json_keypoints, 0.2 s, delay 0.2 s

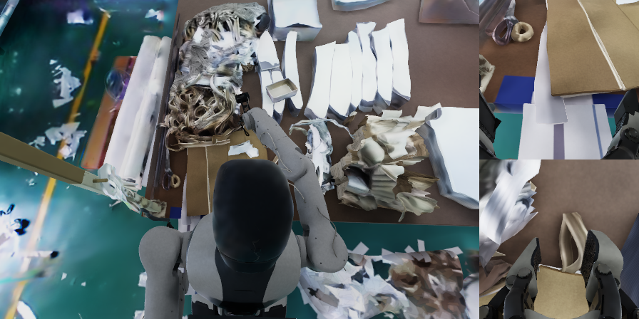R 669 -8 39, 55 14 -82, 33 -94 6, 45. L 99 264 71, 99 0 -17, 0 -100 1, 121. Camera 22 9 1166, 33 2 -94, 3 -100 -1
{"right": {"points": [603.2, -24.6, 137.9, 658.4, 23.0, 37.2, 680.0, -38.2, 41.1]}, "left": {"points": [-19.3, 264.1, 91.3, 99.2, 194.1, 71.4, 98.8, 334.7, 70.6]}}

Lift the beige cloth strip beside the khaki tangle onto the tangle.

{"right": {"points": [603.3, -31.6, 143.3, 659.3, 16.1, 43.0, 680.7, -45.6, 47.0]}, "left": {"points": [-19.3, 264.1, 91.2, 99.3, 194.1, 71.4, 98.7, 334.7, 70.6]}}
